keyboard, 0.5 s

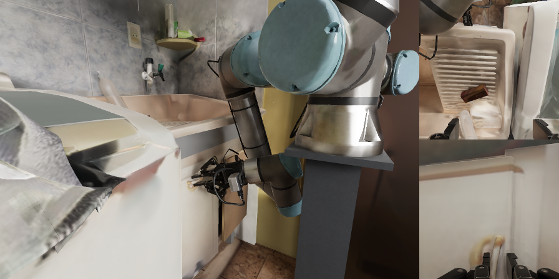R -42 271 639, -90 29 34, -27 -96 10, 23. L -92 -304 556, -38 89 24, -53 0 -85, 88. Camera 660, 0 20 98, 100 0 0

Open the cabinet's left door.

R> d3 s3 x23
